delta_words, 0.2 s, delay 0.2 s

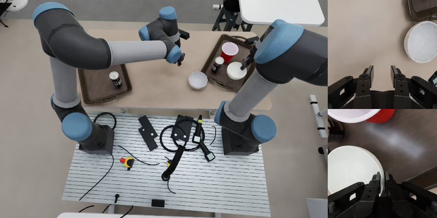R 482 914 643, -22 97 -11, 85 24 46, 6. L 75 870 648, 21 95 -22, 66 -30 -69, 30. Camera 988, 0 93 38, 100 0 0

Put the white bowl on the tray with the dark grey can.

R down 20 near 1 tipaway 0 close 6 L right 71 down 17 near 21 tipnear 1 tipright 1 open 1
